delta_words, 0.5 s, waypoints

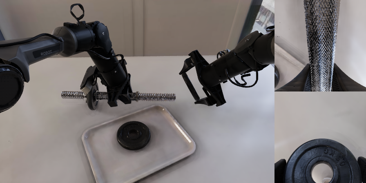R 159 386 488, -38 79 48, 43 61 -66, 94. L -38 406 466, 33 94 13, 12 -17 98, 25. Camera 460, -1 64 77, 100 2 0

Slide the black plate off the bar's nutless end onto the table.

R right 23 down 9 near 26 tipaway 11 ccw 10 tipright 22 close 25 L left 9 up 11 near 24 tipaway 6 cw 18 tipleft 16 close 25
